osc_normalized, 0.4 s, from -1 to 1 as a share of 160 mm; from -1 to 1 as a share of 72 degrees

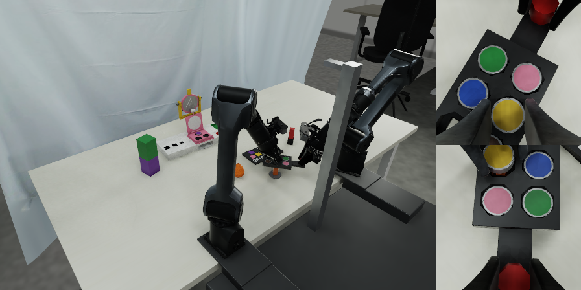R 88 -131 69, 36 34 -87, 69 -72 1, 20. L 140 -57 76, -16 -50 -85, -95 30 1, 23. Camera -481 634 722, 69 -48 -54, -58 -82 0

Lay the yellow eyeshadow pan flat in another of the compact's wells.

[0.003, 0.003, 0.066, -0.005, 0.003, -0.012, 0.85, 0.042, 0.006, 0.170, 0.010, -0.002, 0.014, 0.75]
